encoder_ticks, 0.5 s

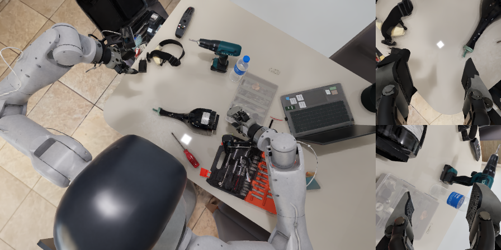R joints -16 -32 27 -103 -119 -47 -38, 447 -106 228, 19 75 -63, 35 55 76, 71. L joints 100 -10 -124 -117 -9 -14 -71, 390 320 298, 44 -43 -79, -62 -78 8, 58. Camera 199 -61 1086, 14 10 -99, 56 -83 0
1862,1687,2351,878,698,1512,1612,71,3183,1936,632,712,1942,1889,1244,58

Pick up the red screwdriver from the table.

2015,1633,2188,852,526,1530,1432,70,3184,2101,662,744,1830,1935,1265,58
